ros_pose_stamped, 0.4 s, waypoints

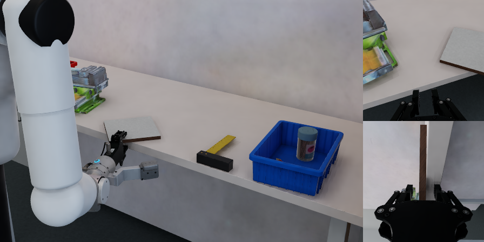R 430 0 4, 91 41 1, 1 -1 -100, 36. L 388 202 63, 88 -22 -43, -24 -97 1, 19. Camera -476 -856 609, 74 54 -40, 59 -81 0
right_pose: {position: {x: 0.4300, y: 0.0001, z: 0.0039}, orientation: {x: -0.595, y: 0.378, z: -0.387, w: 0.594}}
right_gripper: {position: 0.0359}
left_pose: {position: {x: 0.3884, y: 0.2018, z: 0.0630}, orientation: {x: 0.840, y: -0.099, z: 0.530, w: 0.066}}
left_gripper: {position: 0.0187}

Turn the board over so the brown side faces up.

right_pose: {position: {x: 0.4321, y: 0.0019, z: 0.0050}, orientation: {x: -0.596, y: 0.378, z: -0.386, w: 0.593}}
right_gripper: {position: 0.0000}
left_pose: {position: {x: 0.3884, y: 0.2018, z: 0.0629}, orientation: {x: 0.840, y: -0.098, z: 0.530, w: 0.067}}
left_gripper: {position: 0.0605}
